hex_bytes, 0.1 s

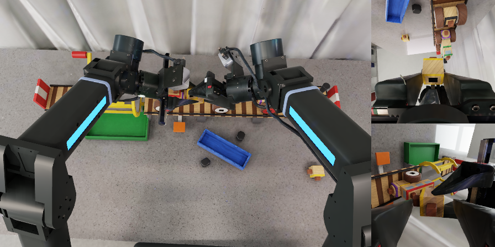R 28 603 282, -81 56 13, -58 -81 -9, 57. L 14 603 285, 89 46 0, 6 -13 99, 31. Camera 845, -1 94 33, 100 1 0

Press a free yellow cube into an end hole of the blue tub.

8017EC78682B8117CA4F480B8037FF8058037F9FFF
